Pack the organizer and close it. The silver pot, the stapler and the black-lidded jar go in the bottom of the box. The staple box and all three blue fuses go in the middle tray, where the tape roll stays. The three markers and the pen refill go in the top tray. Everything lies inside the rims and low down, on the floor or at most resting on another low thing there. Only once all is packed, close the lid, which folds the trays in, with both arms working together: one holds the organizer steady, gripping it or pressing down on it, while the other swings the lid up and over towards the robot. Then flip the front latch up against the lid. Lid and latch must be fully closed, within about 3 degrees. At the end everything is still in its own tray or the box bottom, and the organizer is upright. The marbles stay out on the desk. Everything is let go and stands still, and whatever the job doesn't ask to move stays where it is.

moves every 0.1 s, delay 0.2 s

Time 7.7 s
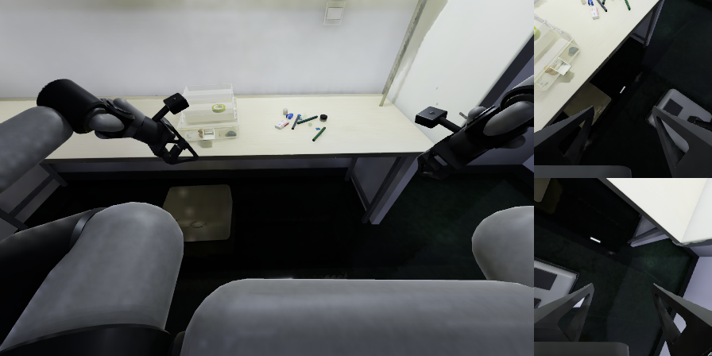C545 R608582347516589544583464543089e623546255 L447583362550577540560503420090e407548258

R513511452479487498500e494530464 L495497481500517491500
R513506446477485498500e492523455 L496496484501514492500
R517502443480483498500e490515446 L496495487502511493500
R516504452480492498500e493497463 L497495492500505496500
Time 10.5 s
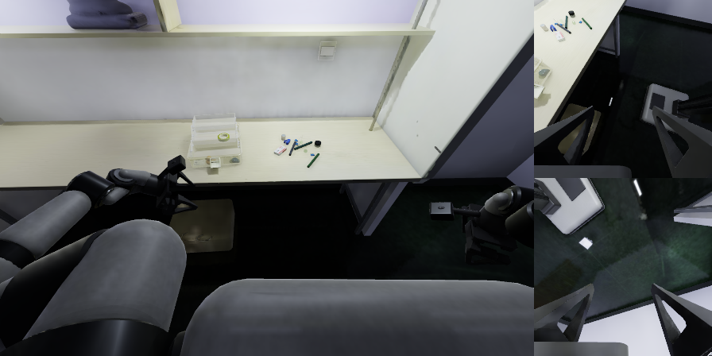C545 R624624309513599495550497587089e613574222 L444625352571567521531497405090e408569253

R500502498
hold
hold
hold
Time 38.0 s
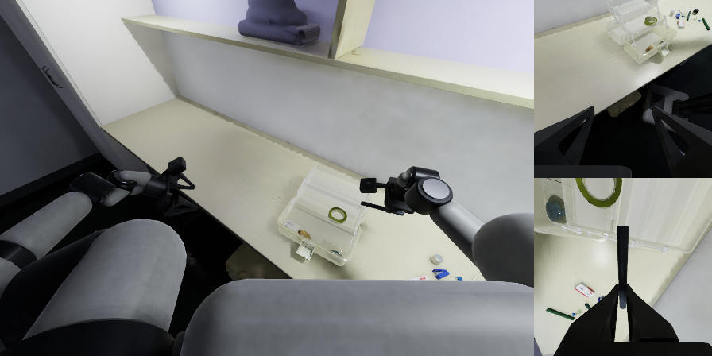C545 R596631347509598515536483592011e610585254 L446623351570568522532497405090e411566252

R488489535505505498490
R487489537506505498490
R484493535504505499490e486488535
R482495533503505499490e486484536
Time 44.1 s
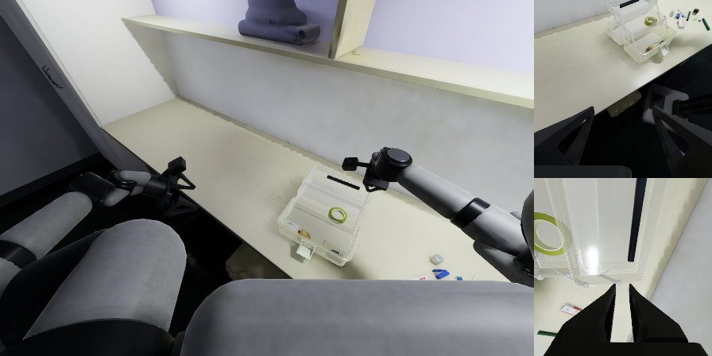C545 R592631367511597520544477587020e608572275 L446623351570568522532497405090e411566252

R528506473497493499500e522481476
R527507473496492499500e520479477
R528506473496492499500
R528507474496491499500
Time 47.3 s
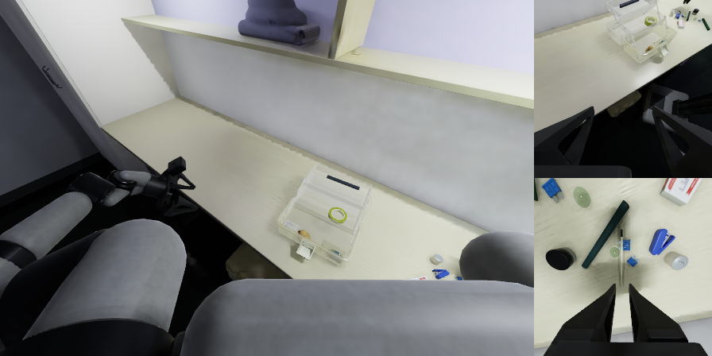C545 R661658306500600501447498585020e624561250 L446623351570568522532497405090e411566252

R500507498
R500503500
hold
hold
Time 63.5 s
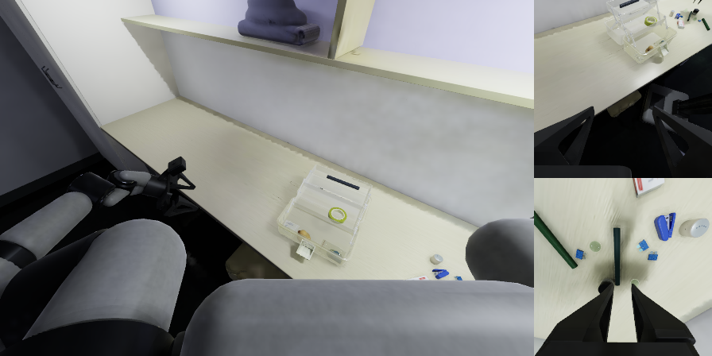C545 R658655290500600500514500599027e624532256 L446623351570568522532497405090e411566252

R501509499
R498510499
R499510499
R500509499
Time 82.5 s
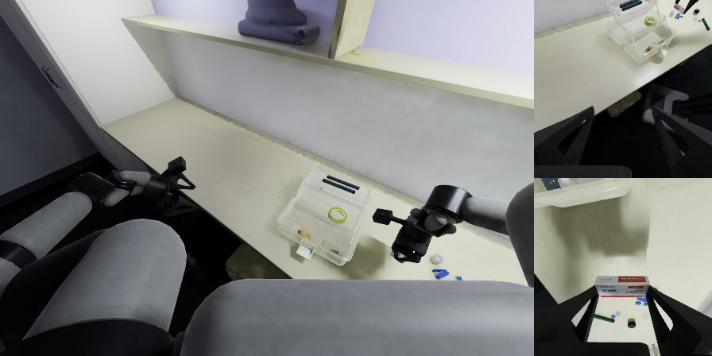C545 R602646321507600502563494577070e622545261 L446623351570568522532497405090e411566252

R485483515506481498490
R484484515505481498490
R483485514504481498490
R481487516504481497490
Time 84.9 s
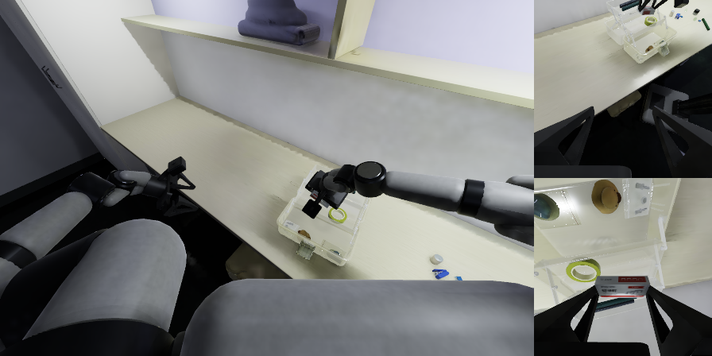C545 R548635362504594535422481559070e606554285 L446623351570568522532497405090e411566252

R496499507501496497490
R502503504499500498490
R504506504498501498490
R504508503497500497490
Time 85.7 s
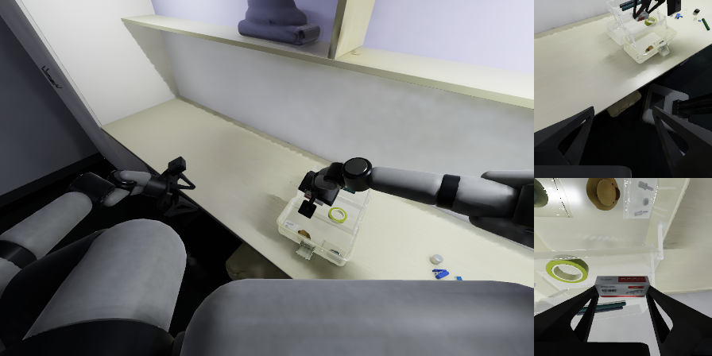C545 R544638365506594534415487551070e601556289 L446623351570568522532497405090e411566252

R501502501
hold
R503500501
R503500501
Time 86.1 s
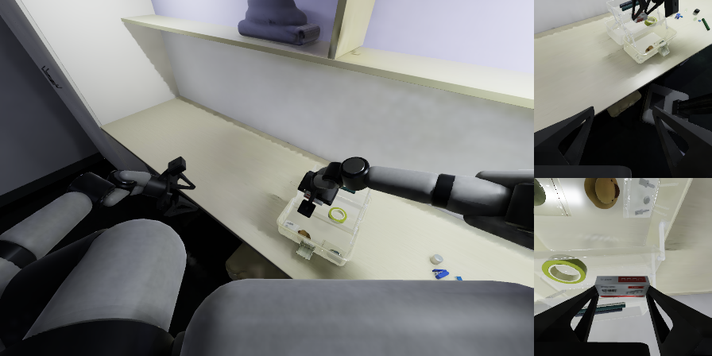C545 R544639366507594532415488551070e600556290 L446623351570568522532497405090e411566252

R503500501
R502500501
hold
hold
hold
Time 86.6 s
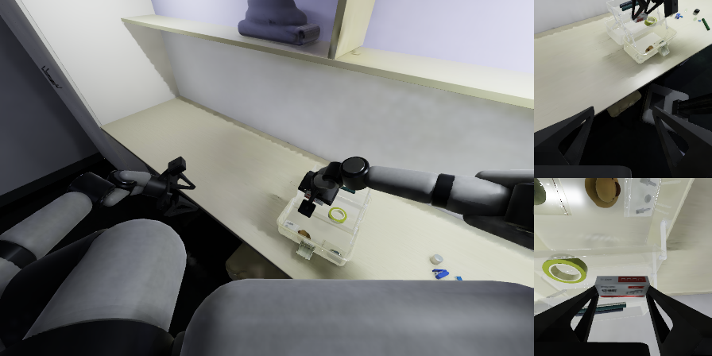C545 R545639366507594532415489552070e600557291 L446623351570568522532497405090e411566252

R502507501497500498490
R504513503495500497490
R502513503495500497490
R499510501496500498490
R498509501497500499490
R499508501497500499490
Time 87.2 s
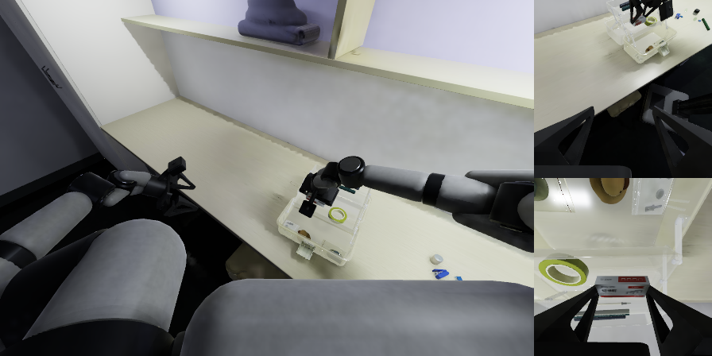C545 R547644367512596526415496552070e596559293 L446623351570568522532497405090e411566252

R501508501497500499490
R499505501
R499505501
R500506501
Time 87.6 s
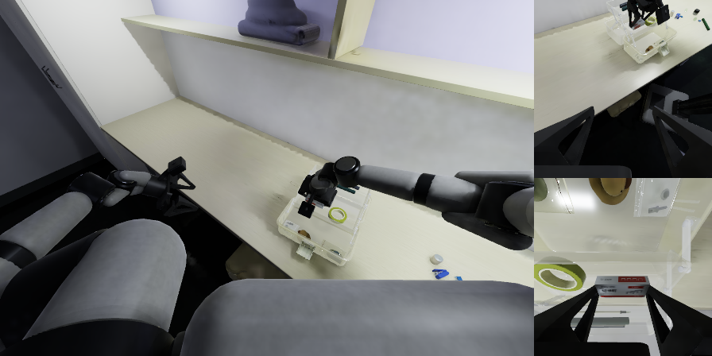C545 R547647368513596523415499552070e594560294 L446623351570568522532497405090e411566252

R500505501
R500502501500500500514
R498499501500500500510
R499498501500500500507
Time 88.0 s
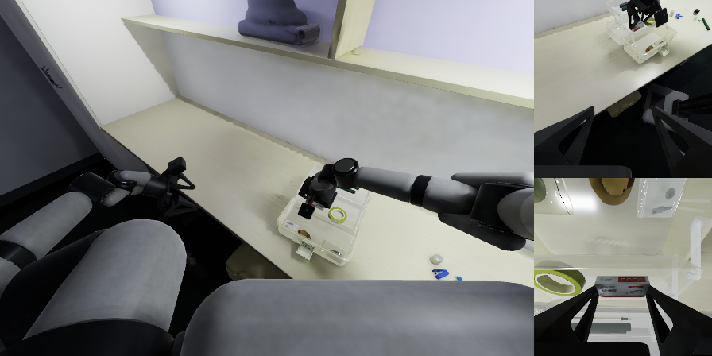C545 R548649368514597521415501553071e593561294 L446623351570568522532497405090e411566252

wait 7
R500495499
R500489497
R497477494
R495466494
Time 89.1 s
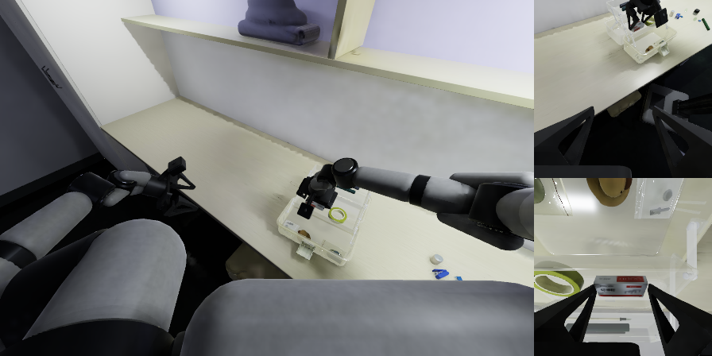C545 R547649367513597521415500553079e593561294 L446623351570568522532497405090e411566252

R502465491501501501500
R511471486500502501500
R527485482499504500500
R533494482499506500500
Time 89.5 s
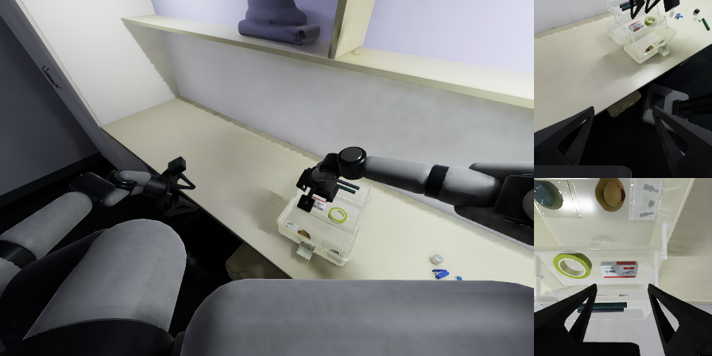C545 R546636365511597522415498553079e599555292 L446623351570568522532497405090e411566252

R535499481499507501500
R532499481500506503500
R531498481500505503460
R532499480499506502460
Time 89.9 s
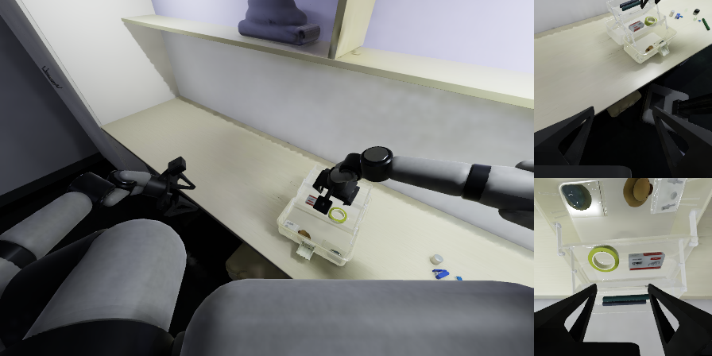C545 R559633359513597521420498560079e607548285 L446623351570568522532497405090e411566252

R532500480499506502473
R531499481499506502493
R531499480499506502500
R531499480499506502500
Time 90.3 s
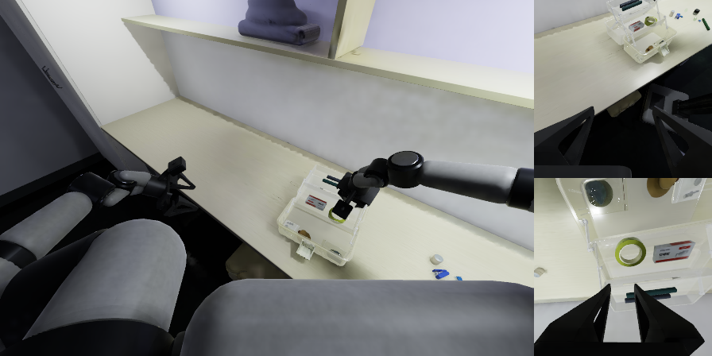C545 R574632352512597519426496567036e614541276 L446623351570568522532497405090e411566252

R531501480499506503500
R531502480499507503500
R530503479498507503500
R528504479498507503500
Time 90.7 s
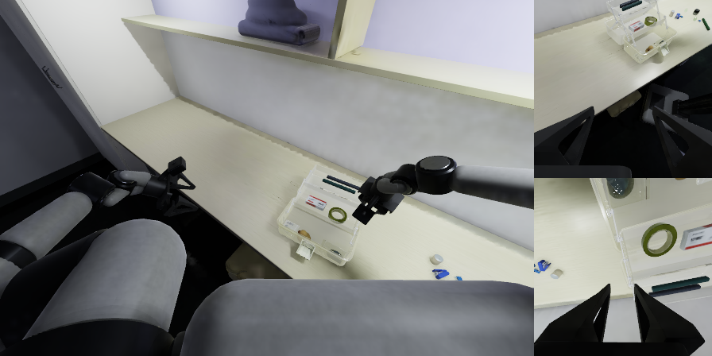C545 R586632346511598518432494573036e617536270 L446623351570568522532497405090e411566252

R529506480498508503500
R530508479498509502500
R532510479498510502500
R532511479498510503500
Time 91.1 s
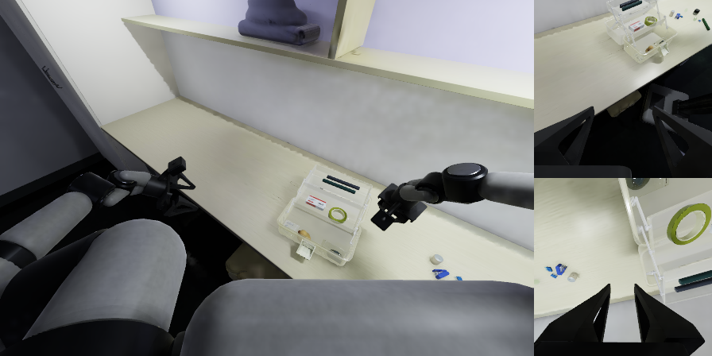C545 R599633339508598515441493581036e620531263 L446623351570568522532497405090e411566252

R533512480498510503500
R531512481498511502500
R530512481498511502500
R529512481499510503500
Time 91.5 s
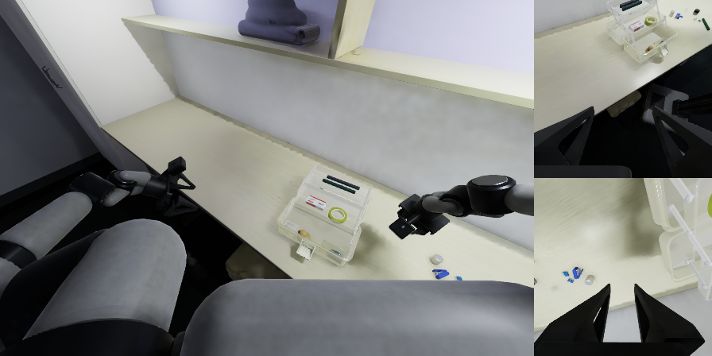C545 R610637332507599512452493587036e620529260 L446623351570568522532497405090e411566252

R532513480498511502500
R531513481498511502500
R529511484499510503500
R529511483498511502500
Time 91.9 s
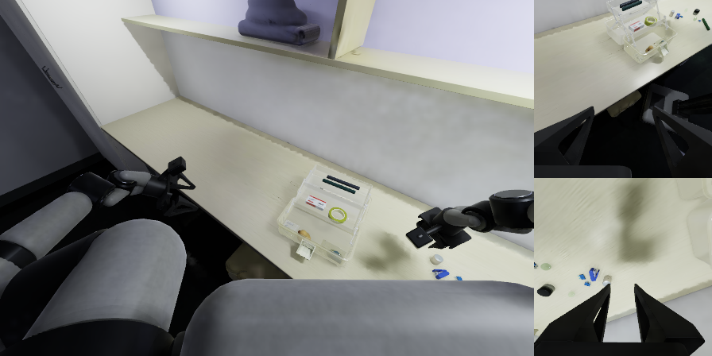C545 R622642324505600508466494594036e621529258 L446623351570568522532497405090e411566252

R531512481498511502500
R529512482498510502500
R531512481498511502500
R529511483498511502500
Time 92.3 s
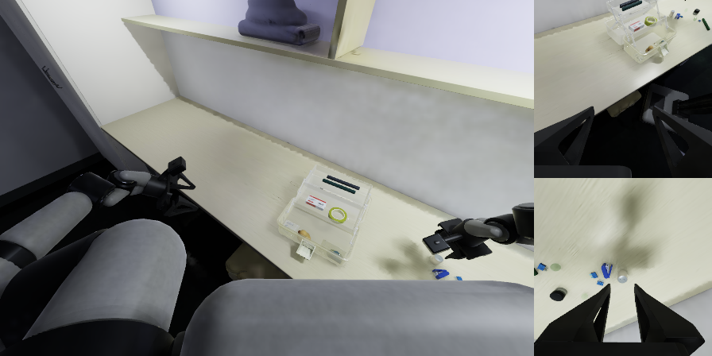C545 R634647318503600505480495598036e622531258 L446623351570568522532497405090e411566252

R529512483498511502500
R525512484498510502500
R514509490499506501500
R509510492499504501500
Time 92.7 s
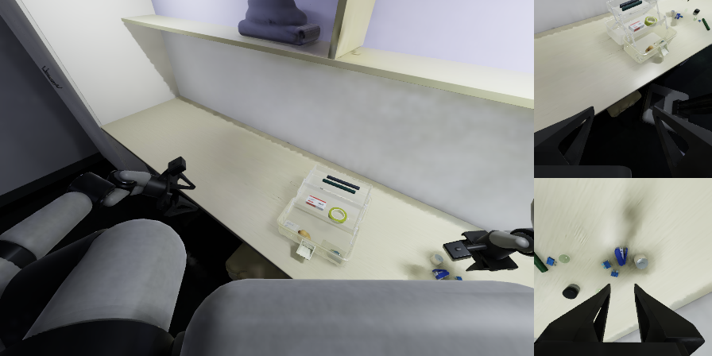C545 R648651311502600502496498600036e622534258 L446623351570568522532497405090e411566252

R508511495500504502500
R510511493500505501500
R507510493499504501500
R501509498
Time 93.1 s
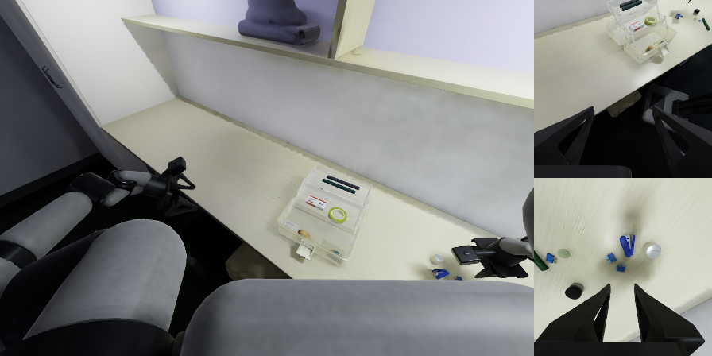C545 R653654307501600500503500600036e622538259 L446623351570568522532497405090e411566252

R499509501
R497510500
R497510499
R498509498
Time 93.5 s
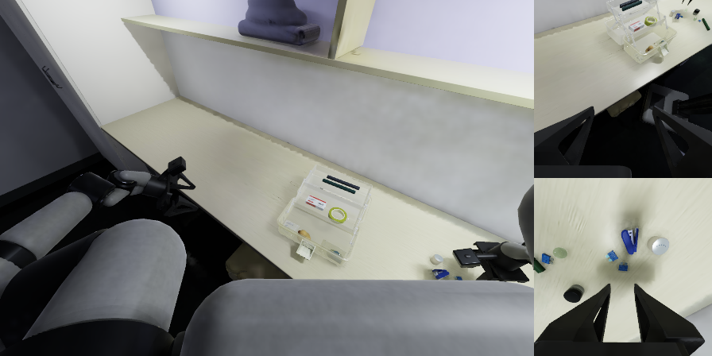C545 R655657306500600500506500600036e622541260 L446623351570568522532497405090e411566252

R499508499
R499505500
R498502500
R499501501
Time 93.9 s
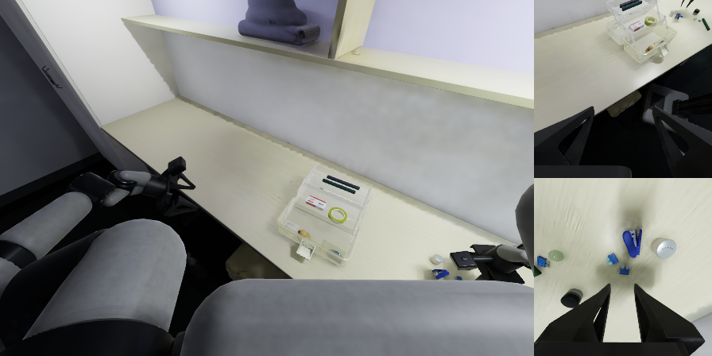C545 R655660306500600499506501600036e622544261 L446623351570568522532497405090e411566252

hold
R498508502
R497515503
R495520502
R494522501500499501500
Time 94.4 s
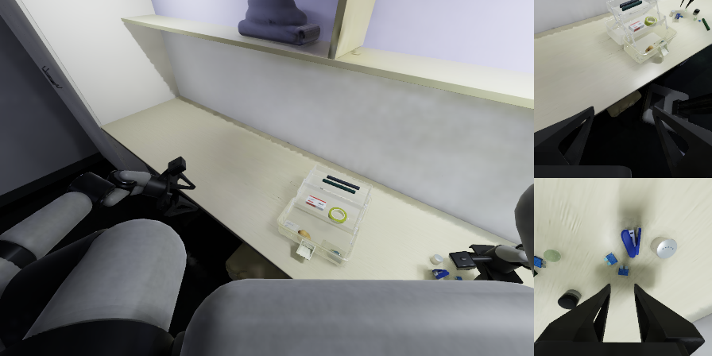C545 R655662307501600500506500600036e621546261 L446623351570568522532497405090e411566252

R496517500
R497512500
R499506500
R500504501
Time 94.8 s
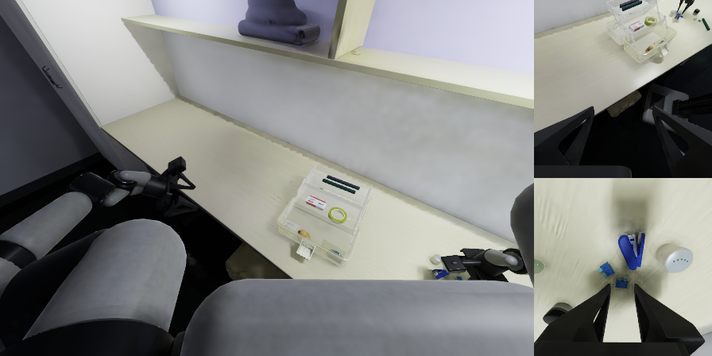C545 R654669307500600500505500600036e620552263 L446623351570568522532497405090e411566252

R500502500501500500473
R499501500501500500473
R498500499500500500484
R498499502501500500491
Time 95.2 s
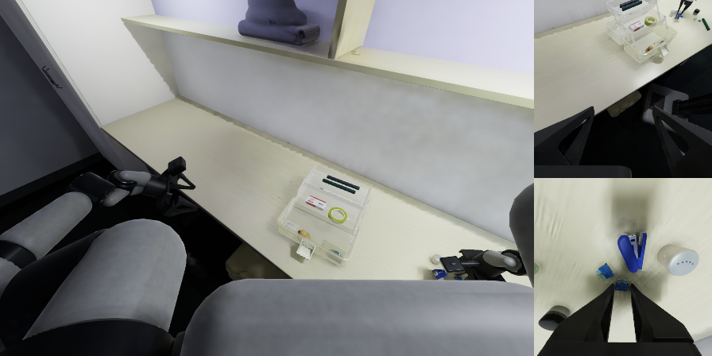C545 R654670307500600500505500600022e620553263 L446623351570568522532497405090e411566252

R498499501501500500491
R497500502501500500491
R498494500
R498488500
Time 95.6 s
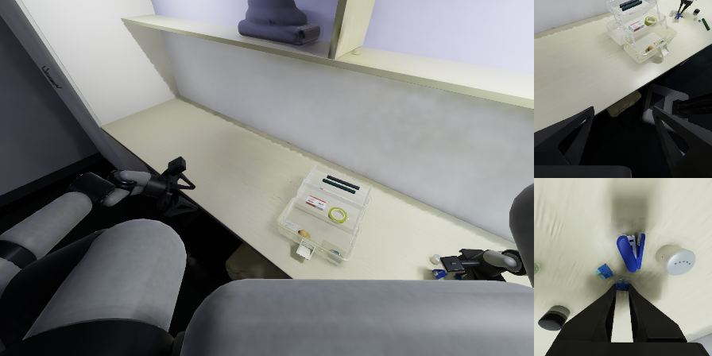C545 R654670307500600501505499600019e620553263 L446623351570568522532497405090e411566252

R500476500
R502466504
R503475504
R503489501
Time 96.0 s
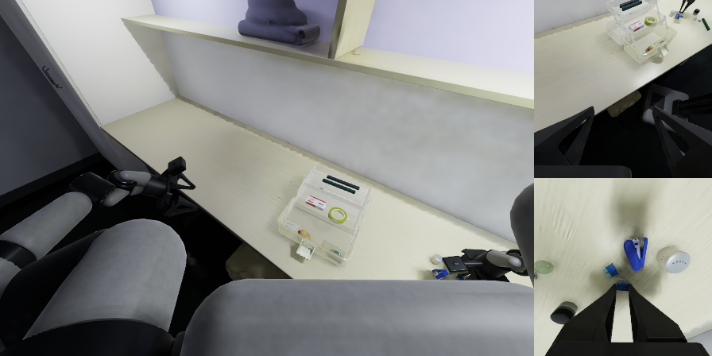C545 R653665306499600501505499600019e621548262 L446623351570568522532497405090e411566252

R499499498
R495502497
R496502498
R496502498
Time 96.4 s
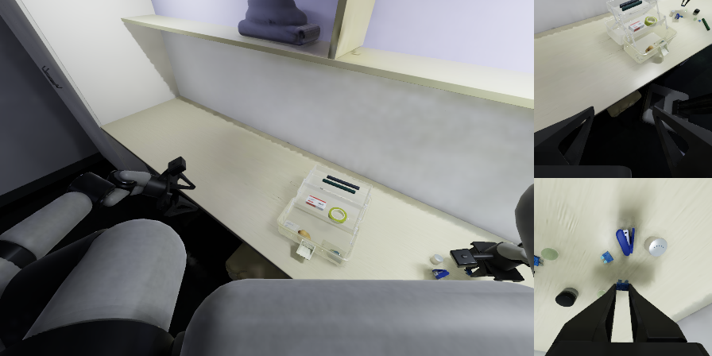C545 R655659308501600503505497600019e622543261 L446623351570568522532497405090e411566252

R498501498
R498501499
hold
hold
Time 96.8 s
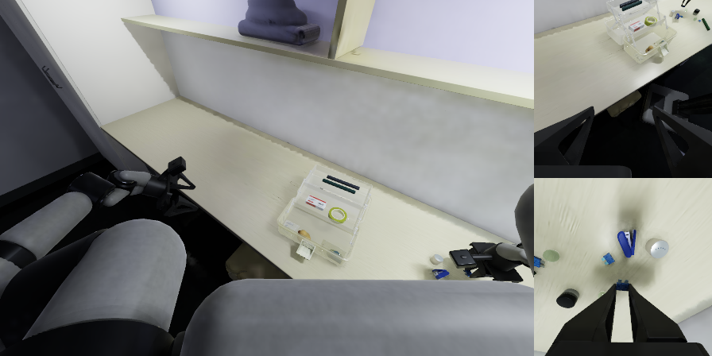C545 R655660308501600502505498600019e622543261 L446623351570568522532497405090e411566252

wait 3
R487495506500495500490
R474491512500490500490
R468487517500488501490
R473484521501489499490
R478483518501489498490
R474485517501488499490
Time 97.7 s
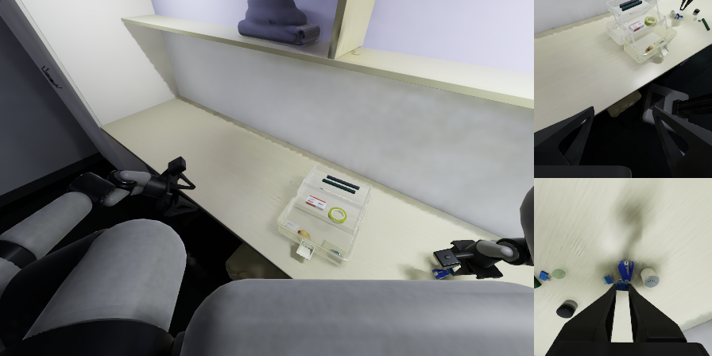C545 R642659311498600500493500600019e622541260 L446623351570568522532497405090e411566252

R473487516501488499490
R473486517501488499490
R473485518501489499490
R473486518501489499490
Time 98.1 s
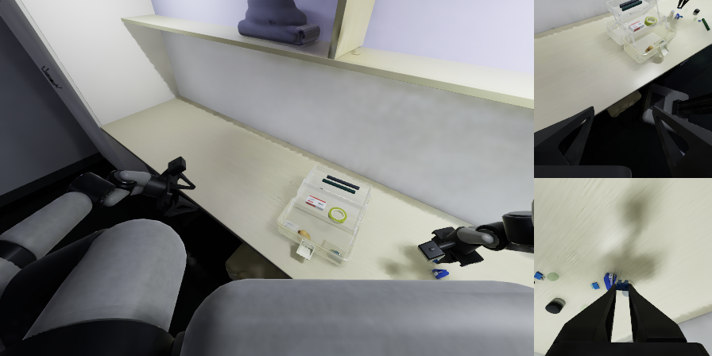C545 R629654318498600500474499597019e621537261 L446623351570568522532497405090e411566252

R471487518501488499490
R469488518501488500490
R469487518501488500490
R470487518501488500490
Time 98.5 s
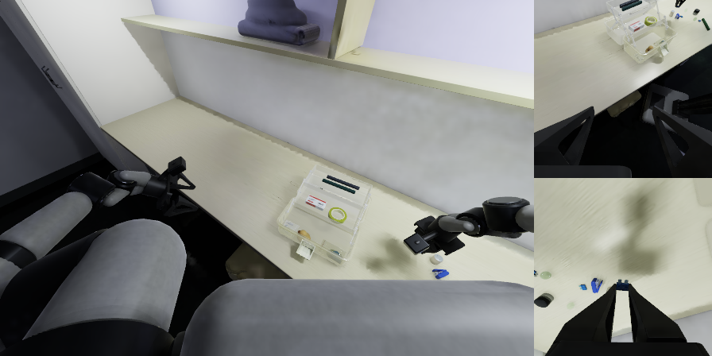C545 R617649324499600500460499591019e621536262 L446623351570568522532497405090e411566252

R469487518501488500490
R469488518501488500490
R468488519501488500490
R468489519501489499490
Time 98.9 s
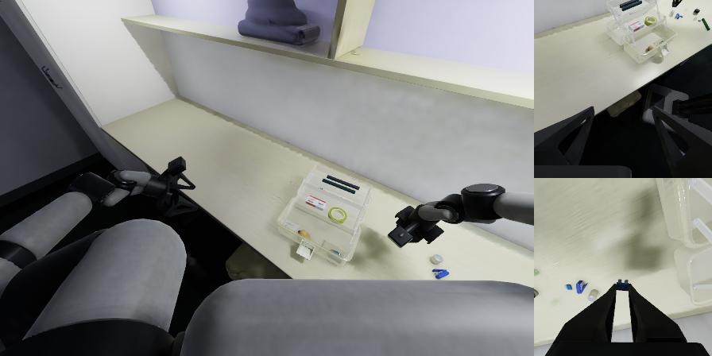C545 R606646329499600500448500585019e620537264 L446623351570568522532497405090e411566252

R467490519501489500490
R467490520501490500490
R468491520501491500490
R467492521502491500490
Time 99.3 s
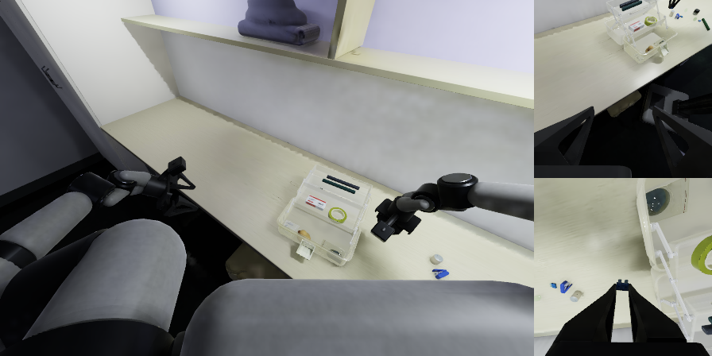C545 R593644334499600498436501577019e619540268 L446623351570568522532497405090e411566252

R467494520502491500490
R467495520502492500490
R468495521501493500490
R470496521501494500490
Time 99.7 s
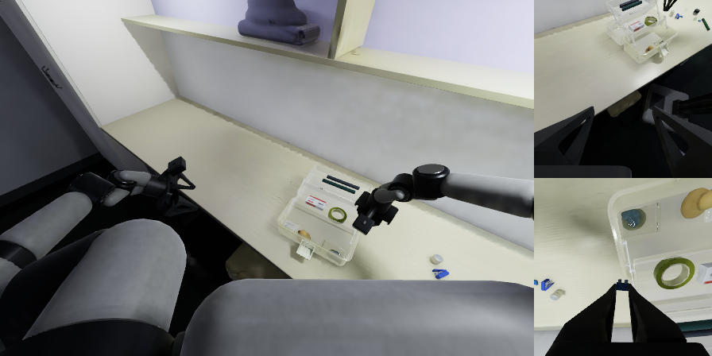C545 R579642340499600499427500568018e616544274 L446623351570568522532497405090e411566252

R471497521502494499490
R470497520501494499490
R469497520501494500490
R471497521502494500490
